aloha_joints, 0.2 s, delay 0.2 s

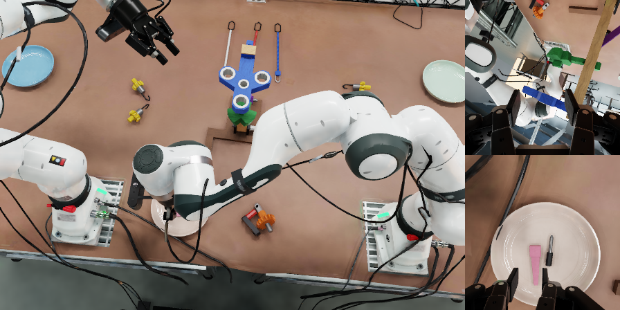R joints 70 49 31 -77 -25 117 12, -22 205 110, -2 -3 -100, 100 2 -2, 33. L joints -8 -17 -3 -132 -55 83 -82, 291 221 427, -51 -71 -48, 86 -35 -38, 56. Camera -283 21 1153, 39 2 -92, 8 -100 1
[-0.145, -0.299, -0.050, -2.302, -0.962, 1.448, -1.440, 0.64, 1.218, 0.859, 0.542, -1.338, -0.443, 2.043, 0.213, 0.37]

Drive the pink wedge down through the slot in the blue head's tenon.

[-0.145, -0.299, -0.050, -2.301, -0.962, 1.448, -1.440, 0.64, 1.226, 0.914, 0.538, -1.284, -0.460, 2.061, 0.170, 0.36]
